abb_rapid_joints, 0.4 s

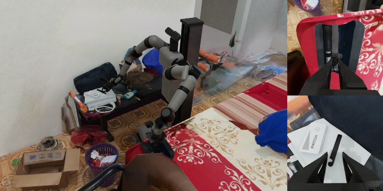R joints -36 47 -81 -52 114 -20 18, 421 -501 91, 56 -47 -69, -64 -77 1, 42. L joints 8 124 -10 -97 33 -23 -64, 321 506 303, -9 -20 -98, -99 -10 12, 16. Camera 763 1490 1386, -29 -77 -56, -94 35 0
T_ROB_R: MoveAbsJ [-36.5,47.3,-80.5,-52.5,113.7,-19.9,17.8], vmax, fine, tool0;
T_ROB_R: g_MoveTo 41.5;
T_ROB_L: MoveAbsJ [8.3,123.8,-9.9,-97.3,33.3,-23.4,-63.9], vmax, fine, tool0;
T_ROB_L: g_MoveTo 16.3;

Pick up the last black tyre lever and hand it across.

T_ROB_R: MoveAbsJ [-34.3,44.1,-78.7,-47.6,112.5,-18.5,14.9], vmax, fine, tool0;
T_ROB_R: g_MoveTo 42.0;
T_ROB_L: MoveAbsJ [13.8,121.0,-7.5,-96.9,30.5,-21.6,-60.7], vmax, fine, tool0;
T_ROB_L: g_MoveTo 0.0;
